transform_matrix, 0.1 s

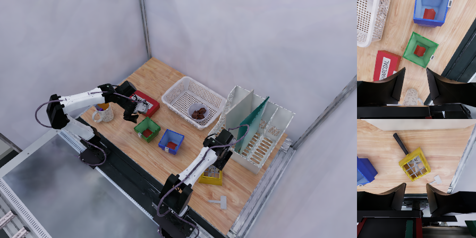R 288 -306 163, 34 0 -94, 0 -100 0, 58. L 248 172 167, 29 -50 -81, -92 -38 -10, 57. Camera -169 -454 1235, 43 35 -84, 63 -78 0
right matrix: 0.942 -0.005 0.335 0.288 -0.003 -1.000 -0.005 -0.306 0.335 0.003 -0.942 0.163; gripper: 0.058
left matrix: 0.261 -0.920 0.292 0.248 -0.776 -0.380 -0.503 0.172 0.574 -0.095 -0.813 0.167; gripper: 0.057

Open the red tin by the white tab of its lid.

right matrix: 0.942 -0.005 0.336 0.288 -0.003 -1.000 -0.005 -0.306 0.336 0.003 -0.942 0.163; gripper: 0.059
left matrix: 0.374 -0.799 0.470 0.251 -0.659 -0.586 -0.472 0.195 0.653 -0.133 -0.746 0.162; gripper: 0.058
